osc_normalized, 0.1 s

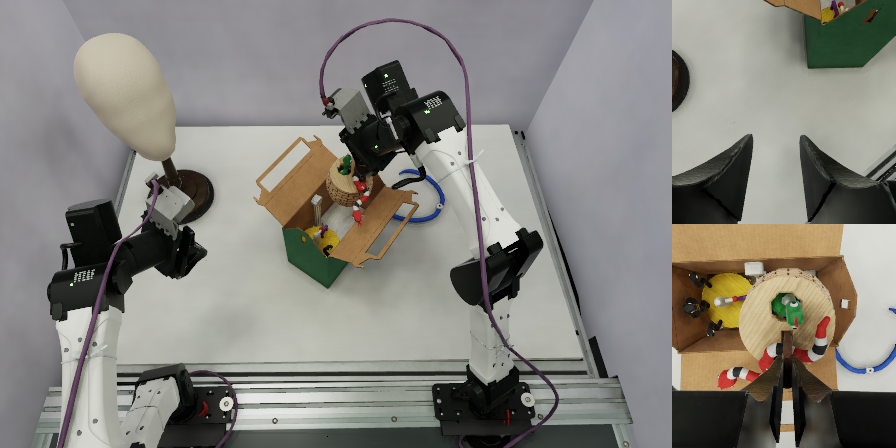R 396 -60 285, 40 44 -80, 79 -61 5, 7. L 239 254 251, 68 -52 -51, -62 -78 -2, 39. Camera -154 3 952, 53 -1 -85, -1 -100 1

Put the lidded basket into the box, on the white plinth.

[0.000, 0.000, 0.000, 0.000, 0.000, 0.000, 1.00, -0.004, -0.001, 0.002, 0.000, -0.003, 0.006, 0.17]
